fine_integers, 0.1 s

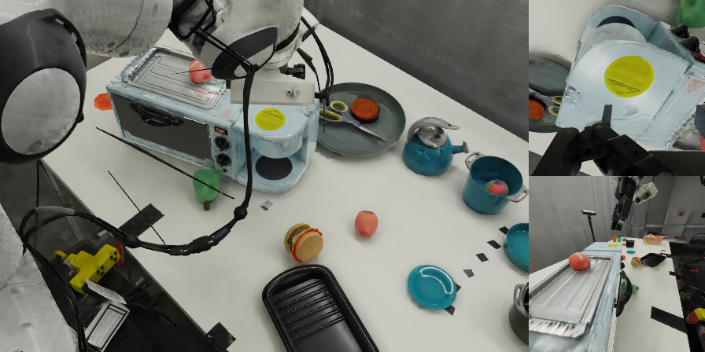R 572 140 285, 20 27 -94, -70 71 6, 77. Camera 29 -393 982, 45 44 -78, 70 -72 0
57193,14016,28531,-10556,26290,2602,7748

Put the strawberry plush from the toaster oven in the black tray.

58044,16680,27753,-9281,27701,2025,7750
